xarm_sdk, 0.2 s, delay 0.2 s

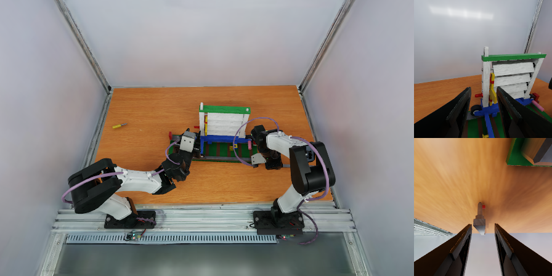R 239 -332 39, 1 -50 -86, 100 0 1, 37. L 287 44 227, 96 -27 4, -27 -96 -2, 43. Camera -173 -9 944, 52 0 -85, 0 -100 0
right.set_servo_cartesian([238.9, -332.5, 39.1, 179.3, 30.2, 89.7])
right.set_gripper_position(342)
left.set_servo_cartesian([287.2, 43.6, 226.7, -23.9, -87.5, -171.5])
left.set_gripper_position(396)

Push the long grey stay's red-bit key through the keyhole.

right.set_servo_cartesian([234.7, -333.2, 29.9, 179.4, 28.8, 89.4])
right.set_gripper_position(332)
left.set_gripper_position(399)
